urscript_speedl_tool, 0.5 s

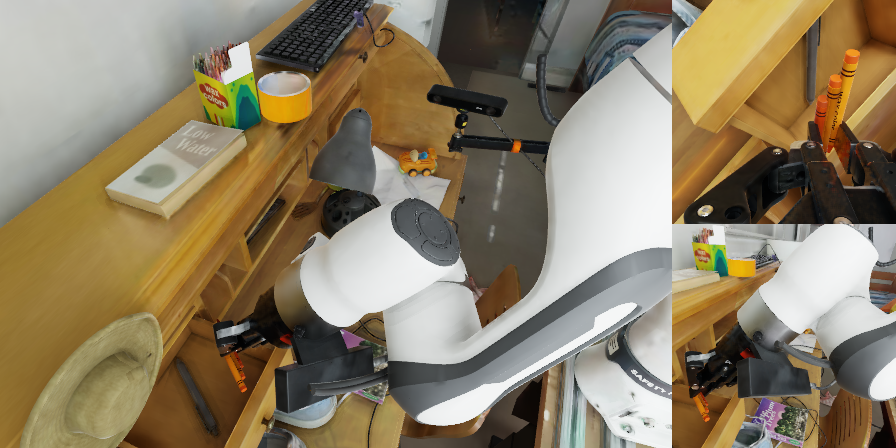R -144 497 228, -66 75 4, -69 -58 -44, 17. Camera 776, 0 74 68, 100 0 0

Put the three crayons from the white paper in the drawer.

speedl(in_tool([0.024, -0.016, 0.077, 0.28, 0.08, -0.15]), a=5)
rq_move(254)
